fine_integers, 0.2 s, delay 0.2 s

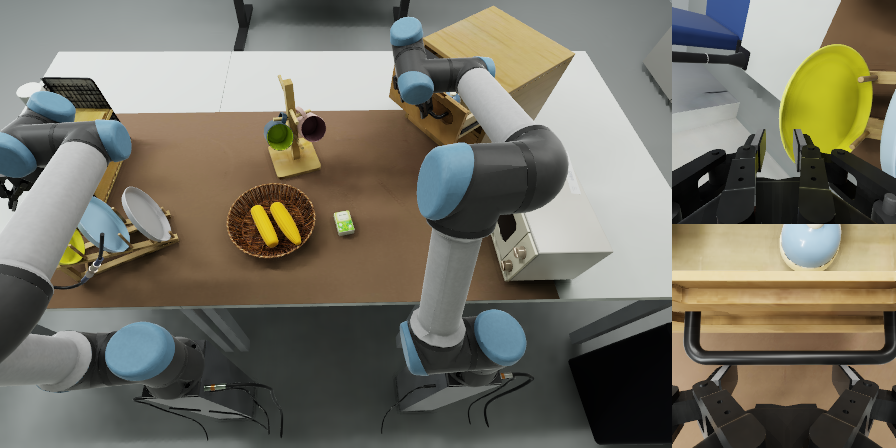R 687 -295 253, 18 -28 -94, -83 -56 1, 83. L 326 697 298, -28 60 -74, 32 -67 -67, 26. Camera -193 -9 1022, 52 -3 -85, -4 -100 1
68725,-29493,25329,25982,-13852,4412,8268,32612,69667,29838,-23622,-5263,2027,2551

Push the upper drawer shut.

70852,-32406,25209,25994,-13810,4451,8316,32610,69667,29834,-23625,-5275,2034,2561
